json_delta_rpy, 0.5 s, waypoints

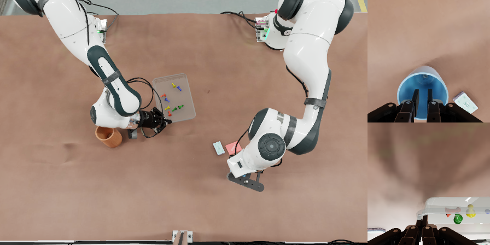R 488 -58 30, -16 73 -67, -98 -21 0, 4. L 715 247 110, 0 -1 -100, -35 -93 1, 17. Camera 866 32 1037, -35 -2 -94, 0 100 -2

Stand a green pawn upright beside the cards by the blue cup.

{"right": {"position": {"x": -0.7, "y": -0.2, "z": 0.2}, "rotation": {"roll": -0.2, "pitch": -0.1, "yaw": -0.4}, "grip": 0.00}, "left": {"position": {"x": -98.6, "y": -70.9, "z": 20.2}, "rotation": {"roll": -0.2, "pitch": -0.1, "yaw": 38.7}}}
